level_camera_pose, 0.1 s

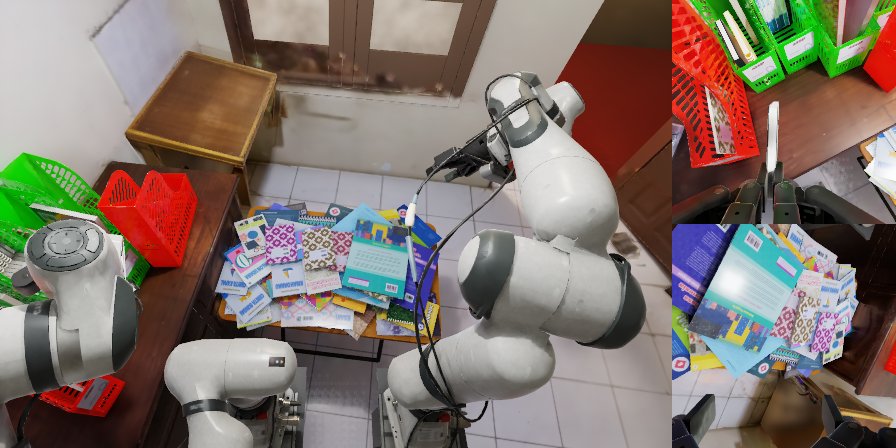R 284 726 641, -62 79 4, -76 -58 -29, 89. L -421 658 218, -38 92 7, 56 17 81, 8. Camera 1129, 1 83 55, 100 -1 0
R571681410438579504424442471089 L395664305462592507556517581008

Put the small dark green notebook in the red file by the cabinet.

R571681410438578504424442471089 L387662295467594503548514586000
